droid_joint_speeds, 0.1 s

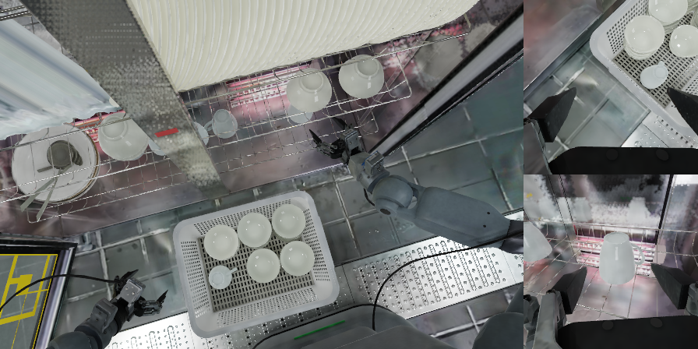R joints -32 33 -37 103 63 3 28, 596 -192 340, 91 24 -34, 26 -97 1, 78. L joints 108 -31 -66 -107 -17 27 62, 327 402 302, 34 -41 -85, -77 -64 1, 100. Camera 296 95 1318, 21 -7 -98, -32 -95 0

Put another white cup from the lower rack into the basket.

[0.03, 0.04, 0.00, -0.04, 0.00, -0.02, -0.01, 0.23, 0.00, 0.00, 0.00, 0.00, 0.00, 0.00, 0.00, 0.00]
